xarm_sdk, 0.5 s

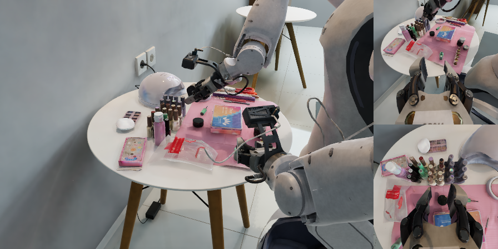R 493 -45 105, 76 6 -64, 8 -100 0, 37. L 258 184 124, 55 -79 -26, -82 -57 0, 42. Camera 183 820 554, 30 -81 -51, -94 -35 1
right.set_servo_cartesian([493.0, -44.9, 105.4, -179.8, -50.0, 4.5])
right.set_gripper_position(251)
left.set_servo_cartesian([257.7, 184.2, 124.0, 179.7, -74.8, -54.8])
left.set_gripper_position(280)

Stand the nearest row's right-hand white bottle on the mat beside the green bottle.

right.set_servo_cartesian([507.0, -48.1, 105.6, -179.7, -52.0, 6.0])
right.set_gripper_position(255)
left.set_servo_cartesian([257.8, 184.2, 124.0, 179.7, -74.8, -54.8])
left.set_gripper_position(282)
